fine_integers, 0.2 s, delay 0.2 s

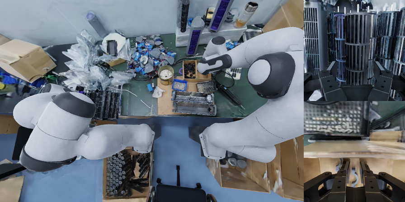R 523 -217 31, 0 0 -100, -100 0 0, 18. L 219 676 155, 1 1 -100, 2 -100 -1, 62. Camera 47 31 939, 22 18 -96, 4 -98 -17
52309,-21660,3058,-22207,22221,55,1809,21865,67612,15511,-31320,-386,-158,6234

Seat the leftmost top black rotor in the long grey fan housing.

52630,-21582,3108,-22182,22224,-43,1784,22215,67214,15308,-31364,-280,-141,6184
